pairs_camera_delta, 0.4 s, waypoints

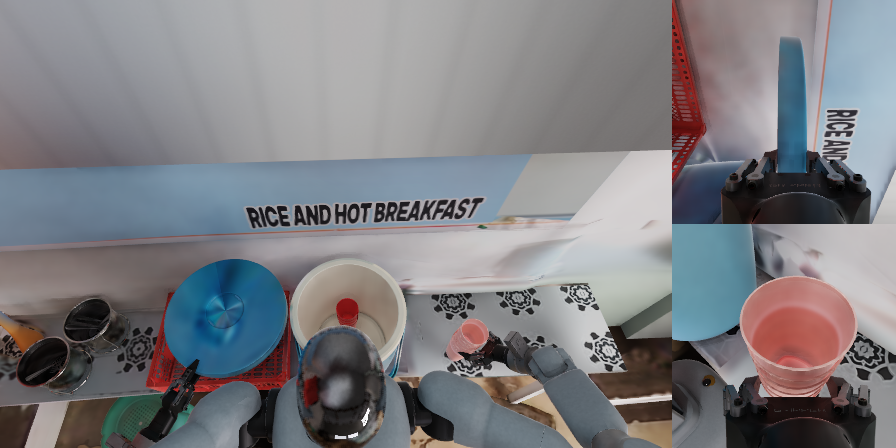R 421 387 1209, -41 9 91, 72 -58 38, 77. L -352 357 964, 39 -76 51, -1 -56 -83, 32. Camera 1395, -1 -56 -83

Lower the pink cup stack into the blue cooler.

R: position x=-17 y=-91 z=-115 rotation rx=-0.4 ry=-5.4 rz=-7.9 grip=-7 | L: position x=+0 y=+0 z=+0 grip=-16
